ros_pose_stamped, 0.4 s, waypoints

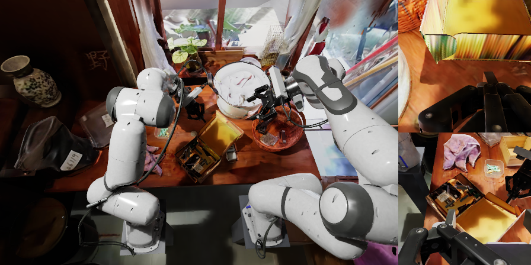R 342 -204 372, 0 75 -66, 100 0 0, 88. L 481 -29 86, -51 -61 -61, -66 73 -18, 0. Camera -181 28 1105, 50 -2 -87, -5 -100 0
right_pose: {position: {x: 0.3415, y: -0.2039, z: 0.3719}, orientation: {x: -0.645, y: -0.642, z: -0.292, w: 0.293}}
right_gripper: {position: 0.0883}
left_pose: {position: {x: 0.4814, y: -0.0289, z: 0.0861}, orientation: {x: 0.287, y: -0.849, z: 0.231, w: 0.378}}
left_gripper: {position: 0.0000}

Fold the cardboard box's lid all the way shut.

right_gripper: {position: 0.0888}
left_pose: {position: {x: 0.4714, y: -0.0401, z: 0.0735}, orientation: {x: 0.287, y: -0.850, z: 0.231, w: 0.377}}
left_gripper: {position: 0.0001}
